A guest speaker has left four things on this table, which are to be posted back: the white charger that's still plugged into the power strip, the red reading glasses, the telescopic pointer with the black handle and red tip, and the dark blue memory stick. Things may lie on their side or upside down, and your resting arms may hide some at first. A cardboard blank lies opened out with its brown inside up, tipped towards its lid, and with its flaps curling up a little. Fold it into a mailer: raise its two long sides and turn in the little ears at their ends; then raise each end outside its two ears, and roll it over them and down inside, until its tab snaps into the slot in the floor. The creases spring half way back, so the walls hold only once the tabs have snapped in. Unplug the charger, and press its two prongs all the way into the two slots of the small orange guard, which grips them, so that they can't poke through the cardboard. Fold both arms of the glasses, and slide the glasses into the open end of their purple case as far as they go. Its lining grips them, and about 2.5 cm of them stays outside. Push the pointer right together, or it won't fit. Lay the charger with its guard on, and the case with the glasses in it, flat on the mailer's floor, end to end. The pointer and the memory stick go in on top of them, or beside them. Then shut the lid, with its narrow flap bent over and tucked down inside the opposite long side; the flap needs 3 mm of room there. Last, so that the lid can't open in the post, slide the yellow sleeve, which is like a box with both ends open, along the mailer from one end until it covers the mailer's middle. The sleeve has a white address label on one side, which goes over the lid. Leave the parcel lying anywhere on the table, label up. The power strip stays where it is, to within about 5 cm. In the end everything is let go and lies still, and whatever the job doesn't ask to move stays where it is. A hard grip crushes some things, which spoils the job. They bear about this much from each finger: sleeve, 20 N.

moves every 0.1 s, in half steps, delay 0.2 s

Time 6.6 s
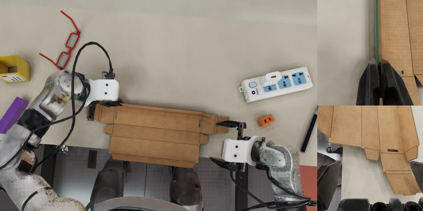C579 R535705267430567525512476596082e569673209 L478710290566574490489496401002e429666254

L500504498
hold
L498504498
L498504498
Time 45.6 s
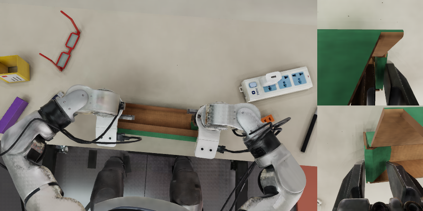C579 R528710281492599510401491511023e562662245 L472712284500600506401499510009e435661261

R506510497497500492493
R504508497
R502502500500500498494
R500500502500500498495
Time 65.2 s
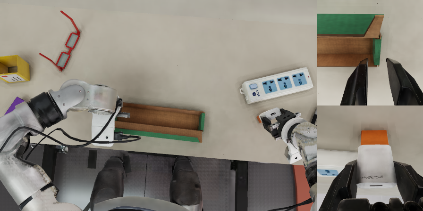C579 R571705285477585547409499459039e572635229 L472701284498600505400498510021e434645263

R489428491493490507490 L506492499493498491500
R479428491488482516490 L510482497485494482500
R479440495488482516490 L511480494483492478500
R479438495488484516490 L516476496483490476500
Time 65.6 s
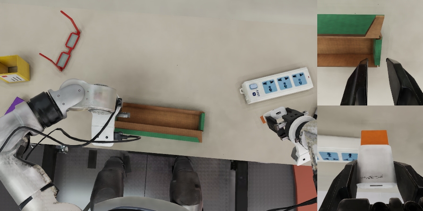C579 R571694283475586545409496458039e571632225 L472701284499600505400499510021e434645263

R473432496488482518490 L517474494480490474500
R473436498492482517490 L516476496483490478500
R459450495492482517490 L516474496481490476510
R441460494490480519490 L515472494480490474510
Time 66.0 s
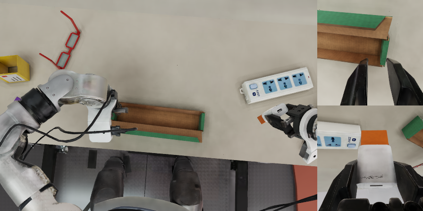C579 R565681282458584535417480449039e570629226 L474697282513599493401514502021e434644262

R439466498492480517490 L513474494481490478506
R431480495490480519490 L513476494481490476511
R423488494491480521490 L515476494479490477511
R425492494492480519490 L515478494481492476506
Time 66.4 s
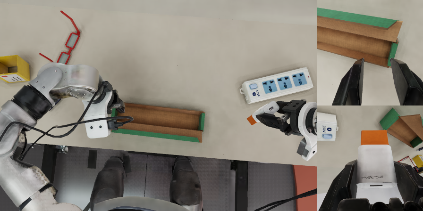C579 R557675281447581525425469442039e569627228 L476692282526595484404526495033e433644262

R423494494491480521490 L515476494481492476511
R418496493491480523490 L515474492478490475510
R425496494493482521490 L513476494481490478506
R425494494493482521490e483492526 L513476494481490476511
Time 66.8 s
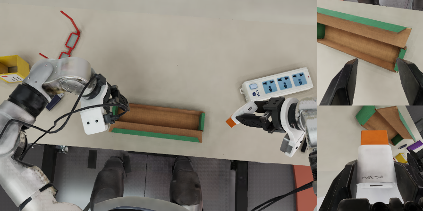C579 R544674280435575514436457436039e567626231 L478689281539588475408537486048e433645262

R419494495493480523490e478492533 L513476494479490477510e502496500
R428496493493482521490 L511478494481492478506e502494502
R428496493491482521490 L513476494481490476511
R422496492489480524490 L513474494478488475510
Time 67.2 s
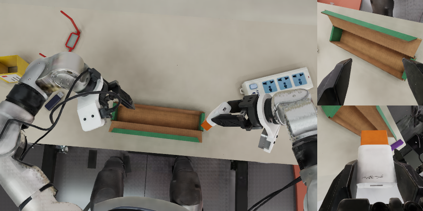C579 R531674279425567502450446432039e564625237 L481684280552579468415546476060e433646262

R427492494493482523490 L514476496481490476506
R425488496495482523490 L512476496481490478511
R421488496493482523490 L512474496479490477510
R425492496493482523490 L512476496481490478506
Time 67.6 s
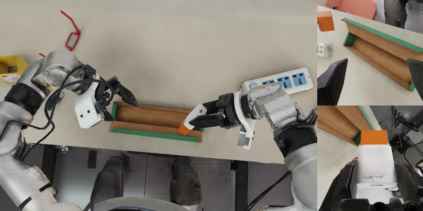C579 R519674277419558490463437431039e561626242 L483681279562569464422553467071e433646262

R437488498495486521490 L510478497483490480500
R447488499496488519490 L508480499485492482500
R451488498496490517490 L508482499486492484500
R460488499498492514490 L508484499488494485500
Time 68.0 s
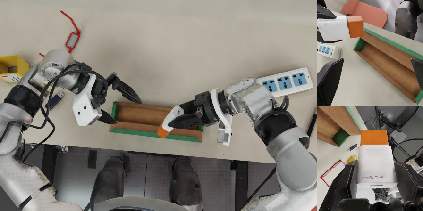C579 R506674276415547477479430432039e556629249 L485677278572557461431558456081e432647261

R466490501498494512490 L508486497490496489500
R472490502499494510490 L506488497493496491500e500492500
R482490502501496508490 L504490499495498493500e502490502
R490490501501498506490 L504490499493496491500
